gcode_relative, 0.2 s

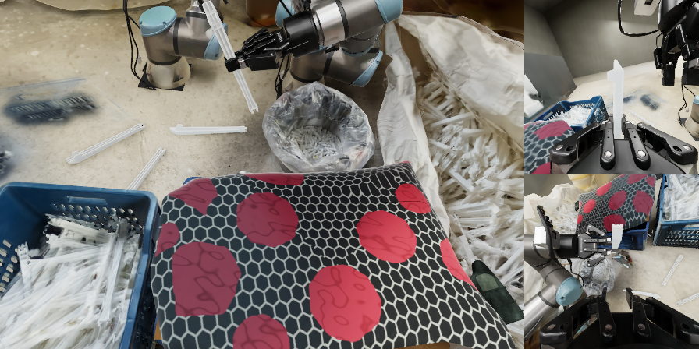R 263 -2 447, 19 42 -89, 29 -89 -36, 42. L 386 55 402, 29 -89 -35, -95 -21 -24, 17. Camera 924 147 842, -55 -1 -84, -11 99 6

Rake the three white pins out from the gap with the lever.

T1 G91 G1 X-0.2 Y-0.3 Z0.3 A-0.2 B-0.1 C0.2 S42.4
T2 G91 G1 X-0.1 Y-0.1 Z-0.5 A-4.8 B18.1 C6.4 S0.4
